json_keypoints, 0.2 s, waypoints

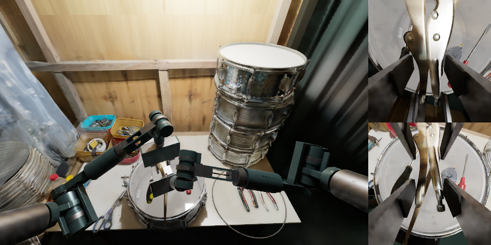R 465 64 236, 53 23 -82, 39 -92 0, 41. L 526 92 232, 0 1 -100, 40 -92 -1, 44. Base. Camera 106 0 834, 78 0 -63, -1 -100 0
{"right": {"points": [400.9, 36.4, 333.7, 452.6, 92.1, 235.9, 476.5, 35.8, 235.6]}, "left": {"points": [526.3, 91.0, 351.7, 538.7, 62.3, 231.5, 513.2, 121.1, 231.9]}, "base": [0.0, 0.0, 0.000]}

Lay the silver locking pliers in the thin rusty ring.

{"right": {"points": [400.9, 36.4, 333.4, 460.5, 73.1, 235.5, 468.4, 54.7, 235.4]}, "left": {"points": [526.4, 90.9, 351.7, 542.0, 53.2, 231.4, 509.9, 130.1, 232.0]}}
